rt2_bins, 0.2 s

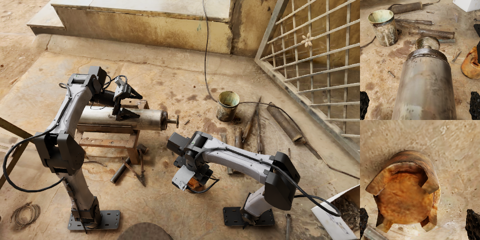R 144 -86 122, 1 2 -100, 62 79 2, 94. L 364 122 282, -3 -90 -43, -100 3 0, 93. Camera -151 -36 938, 56 -1 -83, -2 -100 -1

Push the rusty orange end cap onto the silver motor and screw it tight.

0 127 122 123 129 128 128 0 128 128 128 128 128 128 0
